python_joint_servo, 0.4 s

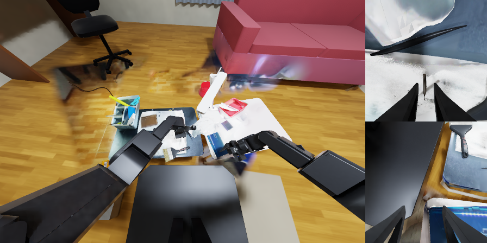R joints -11 45 41 -89 14 69 -10, 335 -206 109, -20 61 -76, 95 30 -1, 53. L joints 25 -2 -36 54 -4 -49 -63, 493 43 23, 1 -1 -100, -99 -16 -1, 22. Torso joints 220. Base. Camera 218 26 698, 50 0 -87, 0 -100 0
right.servo_j([-0.197, 0.785, 0.719, -1.558, 0.252, 1.202, -0.171])
right.gripper.move(0.053)
left.servo_j([0.430, -0.037, -0.635, 0.936, -0.078, -0.859, -1.096])
left.gripper.move(0.022)
torso.move(0.220)
base.move(0.000, 0.000, 0.000)

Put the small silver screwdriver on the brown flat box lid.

left.servo_j([0.432, -0.033, -0.646, 0.905, -0.095, -0.850, -1.066])
